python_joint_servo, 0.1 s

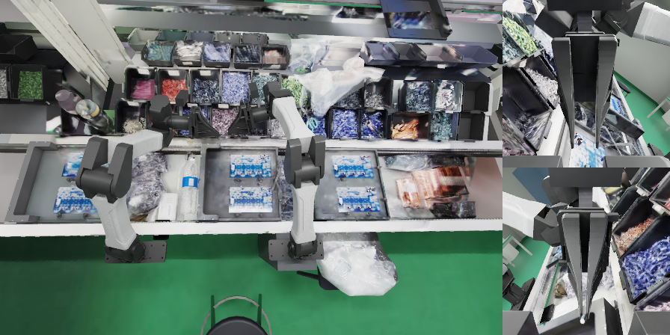R joints 10 137 115 -63 -80 -48, 410 -42 223, -16 97 -17, 80 2 -60, 24. L joints -13 126 72 42 77 -25, 401 12 214, -1 -100 -5, -80 -2 60, 3. Camera 36 -67 956, 31 -6 -95, -1 -100 6
right.servo_j([0.174, 2.398, 2.010, -1.102, -1.397, -0.838])
right.gripper.move(0.024)
left.servo_j([-0.229, 2.195, 1.258, 0.724, 1.345, -0.432])
left.gripper.move(0.003)

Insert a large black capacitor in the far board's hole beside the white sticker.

left.servo_j([-0.230, 2.195, 1.259, 0.733, 1.337, -0.438])
left.gripper.move(0.000)
